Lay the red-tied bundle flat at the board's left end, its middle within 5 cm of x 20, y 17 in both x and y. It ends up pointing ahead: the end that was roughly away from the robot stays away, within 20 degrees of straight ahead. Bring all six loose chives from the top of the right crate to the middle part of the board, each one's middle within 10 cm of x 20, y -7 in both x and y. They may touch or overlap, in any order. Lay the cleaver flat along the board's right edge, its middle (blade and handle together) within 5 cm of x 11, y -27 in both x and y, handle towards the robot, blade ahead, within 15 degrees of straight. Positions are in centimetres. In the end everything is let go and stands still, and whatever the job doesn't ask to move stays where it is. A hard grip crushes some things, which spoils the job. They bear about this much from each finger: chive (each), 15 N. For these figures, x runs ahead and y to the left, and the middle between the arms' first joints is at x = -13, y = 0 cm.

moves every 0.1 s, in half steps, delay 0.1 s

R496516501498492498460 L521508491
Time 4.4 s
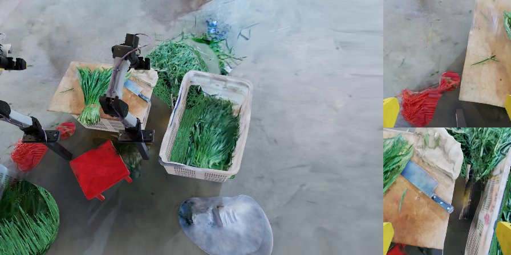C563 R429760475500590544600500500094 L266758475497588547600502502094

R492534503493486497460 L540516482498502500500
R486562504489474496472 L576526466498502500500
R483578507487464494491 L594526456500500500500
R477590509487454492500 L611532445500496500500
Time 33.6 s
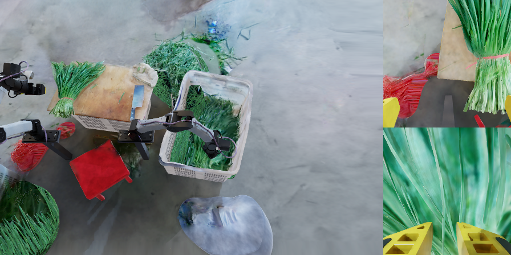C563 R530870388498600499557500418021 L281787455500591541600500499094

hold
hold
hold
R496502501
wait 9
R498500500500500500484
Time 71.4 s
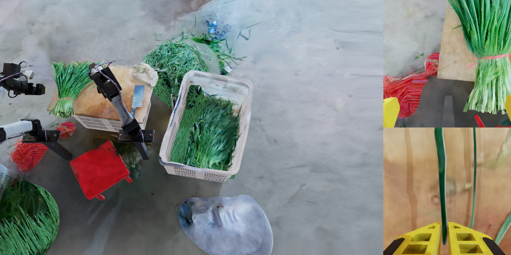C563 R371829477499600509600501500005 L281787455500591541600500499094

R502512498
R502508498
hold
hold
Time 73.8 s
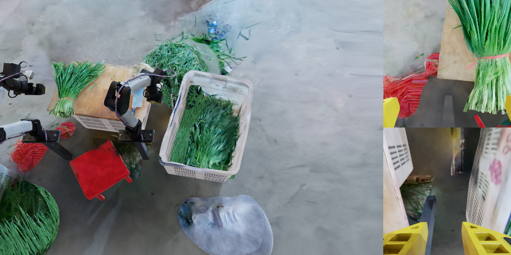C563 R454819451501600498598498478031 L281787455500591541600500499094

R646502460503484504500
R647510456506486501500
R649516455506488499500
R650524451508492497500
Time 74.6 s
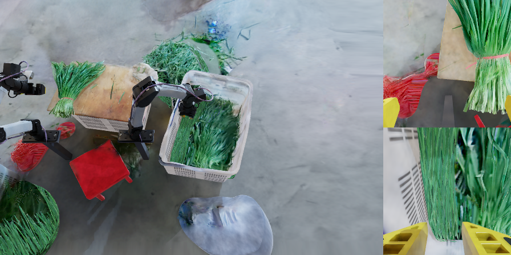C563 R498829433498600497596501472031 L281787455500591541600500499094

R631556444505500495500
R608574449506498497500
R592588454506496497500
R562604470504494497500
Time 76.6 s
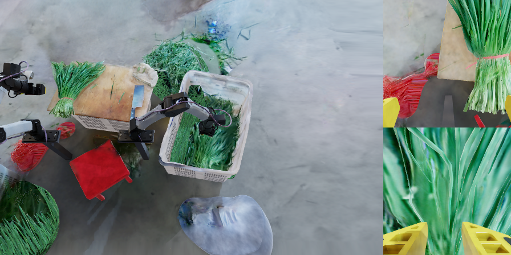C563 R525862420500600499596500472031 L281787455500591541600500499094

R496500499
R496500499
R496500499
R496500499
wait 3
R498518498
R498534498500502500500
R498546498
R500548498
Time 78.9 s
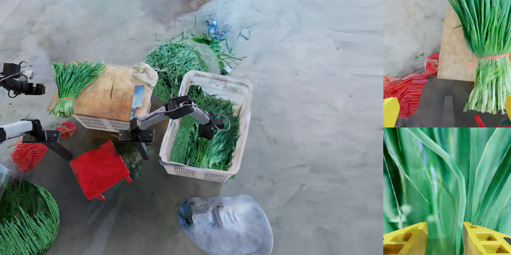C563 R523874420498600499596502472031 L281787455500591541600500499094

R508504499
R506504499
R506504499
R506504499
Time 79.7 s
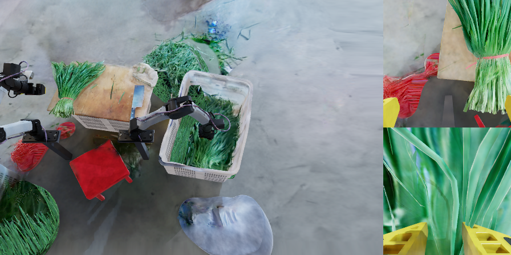C563 R525875420500600499596500471031 L281787455500591541600500499094

R498502500500502502481
R498502500500502502481
R494502501499502504490
R492502501
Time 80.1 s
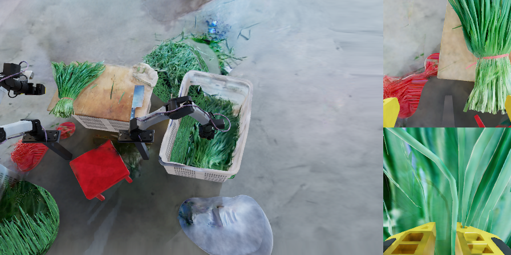C563 R525875419501600500596499471016 L281787455500591541600500499094

R492500501
R492500501
R492500501498500502506
R494500499
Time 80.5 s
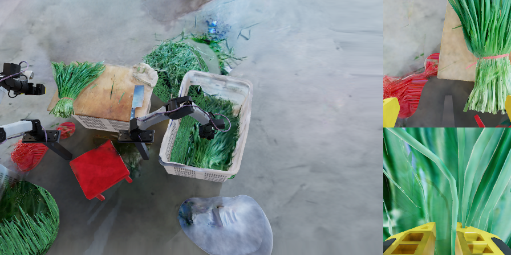C563 R525875419500600500595499470016 L281787455500591541600500499094

R494500499
R493500497
R494500499
R496500499
R495500497
R495500497
R495500497
R496502499
R496500499
R496500499
R496500499
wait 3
R498492500
R498482500
R498472500
R498462500
R498462500
R504464501
R514466502
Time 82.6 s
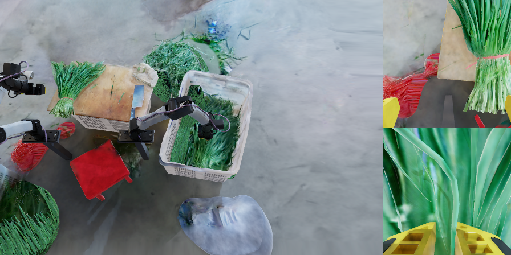C563 R523874419497600499595502469016 L281787455500591541600500499094

R518466501501498494500
R518466501501496494500
R519468503501496494500
R521476505503496493500
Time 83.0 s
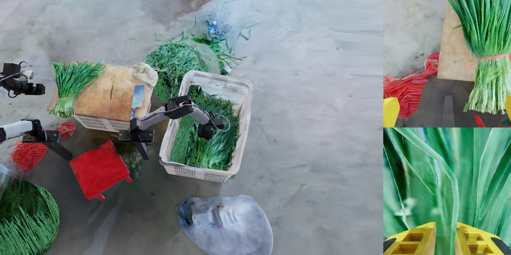C563 R522873418496600498595503469016 L281787455500591541600500499094

R521486507505498493500
R521494507505500491500
R521496507505500491500
R521496507503500491500
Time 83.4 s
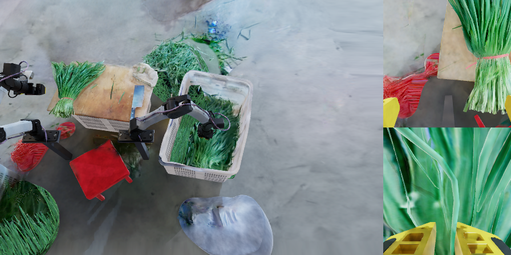C563 R522871418496600498595504470016 L281787455500591541600500499094

R519496505503500493500
R519496505501500494500
R514496502
R508500501
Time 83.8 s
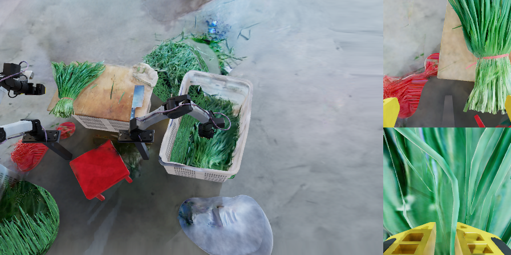C563 R524870419498600499596501470015 L281787455500591541600500499094

hold
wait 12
R496484501502502500500
R496468501
R484434504508500499500
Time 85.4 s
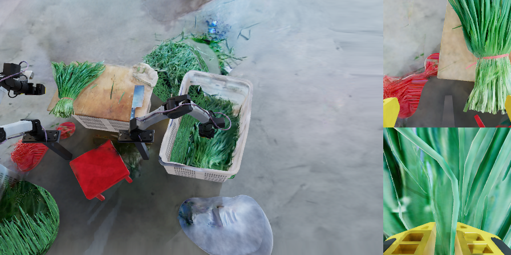C563 R525869419500600499596500470015 L281787455500591541600500499094

R471406508514500498500
R450380516522500497500
R440366519528500498500
R423368528526498500500
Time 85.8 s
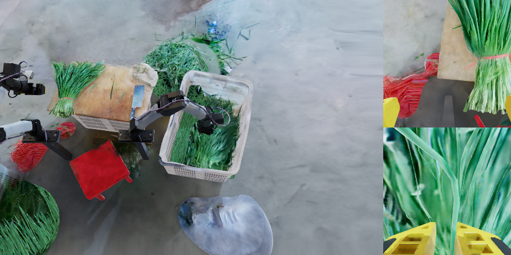C563 R523854421505600505595497470015 L281787455500591541600500499094

R411376540523494503500
R391390553517492506500
R380398561514492510500
R367412572512492512500
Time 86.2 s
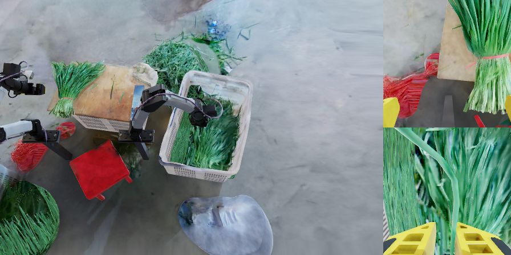C563 R510828426510598515596494472015 L281787455500591541600500499094

R359424574510492513500
R347450573508494513500
R341468574508496513500
R339488573506496513500
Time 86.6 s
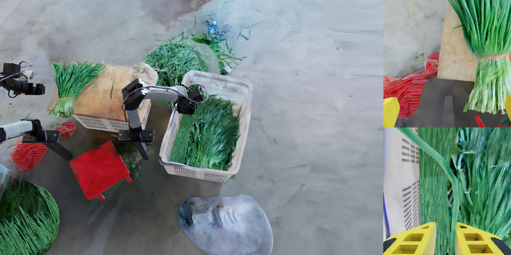C563 R493816437510598519598494479015 L281787455500591541600500499094

R340496568506498511500
R341504562503500510500
R345506558501504510500
R350510553499506508500
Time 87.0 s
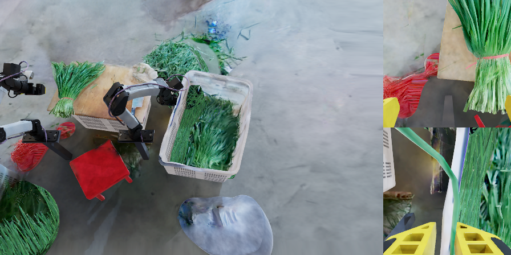C563 R463812452506597524599497489015 L281787455500591541600500499094

R354512548497508507500
R355516542495510505500
R359516541495512505500
R359516533494514503500
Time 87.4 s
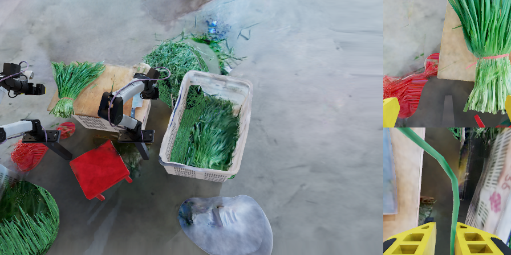C563 R440812461502597525600499496015 L281787455500591541600500499094

R361518529496516501500
R359520517496518499500
R362522511496518499500
R363522502498518498500
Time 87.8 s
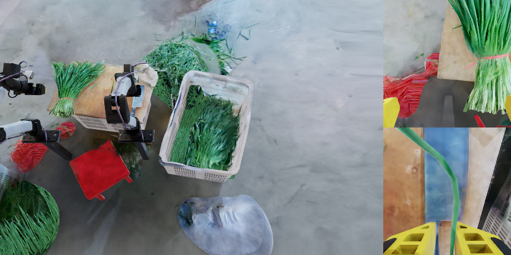C563 R413813464498598522600501502015 L281787455500591541600500499094

R363514502504518497500
R360510495508518499500
R357510489510518499500
R358514481508518499500
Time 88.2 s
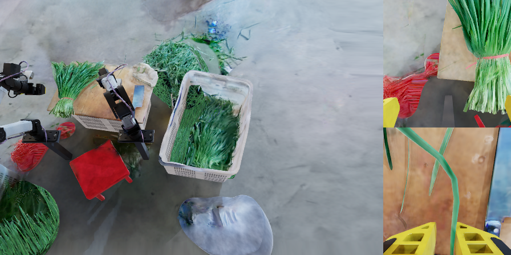C563 R388816460499598519600500505015 L281787455500591541600500499094

R359516477508516499500
R372526481508516499500
R382534483508516499500
R412550495508514499500
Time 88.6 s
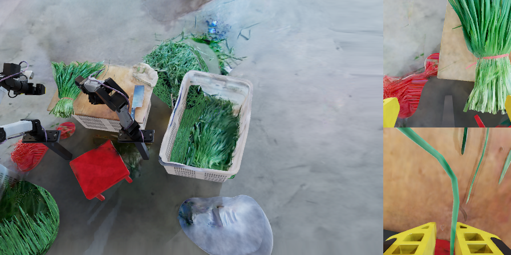C563 R362819453499598519600500505015 L281787455500591541600500499094

R434560502510512499500
R459560510510512499500
R470556515510508500500
R480538515510506500500
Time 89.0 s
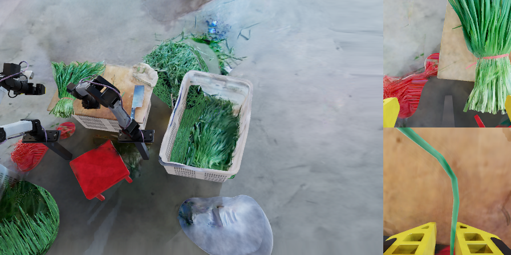C563 R354827451500598519600500502015 L281787455500591541600500499094

R490524514508504499500
R500518510508504497500
R503518508505502495500
R505518507505502495500
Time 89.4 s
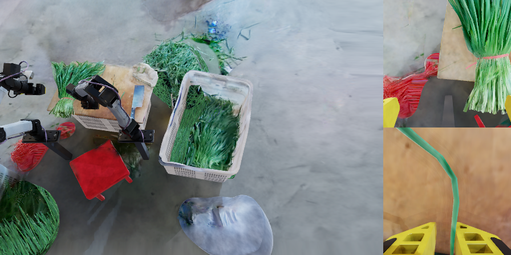C563 R352828453498598520600502500015 L281787455500591541600500499094

R507518505505502493500
R507518503503502493500
R508514501
R506508499
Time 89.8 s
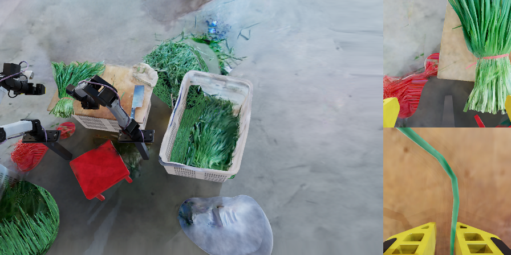C563 R352830453500598522600500500015 L281787455500591541600500499094

R504502499
hold
hold
hold
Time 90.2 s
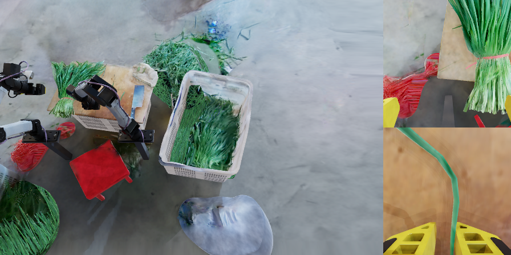C563 R353830453501597523600499499015 L281787455500591541600500499094

R500500498500500500514
R500500500500500500507
R504476499
R506450499
